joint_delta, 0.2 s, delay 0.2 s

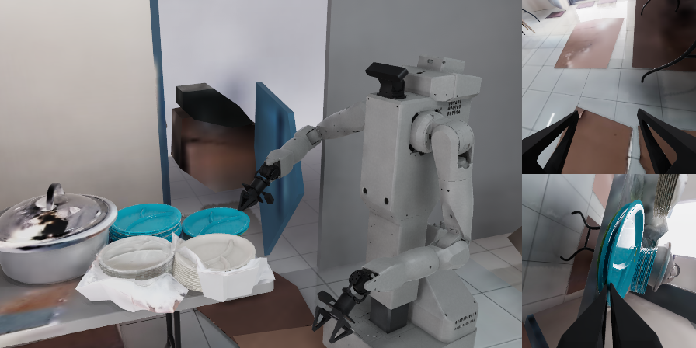R joints 5 -65 15 118 31 -15 30, 560 -320 49, 79 23 -56, 54 17 83, 4. L joints -6 8 0 -97 0 40 0, 596 285 -155, 78 8 -62, -2 -99 -15, 89. Torso joints -450. Base. Camera 1519 1411 922, -49 -80 -34, -85 52 0

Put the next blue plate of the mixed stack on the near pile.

R404496539498477487675538 L500500500500500500500499 B500500500
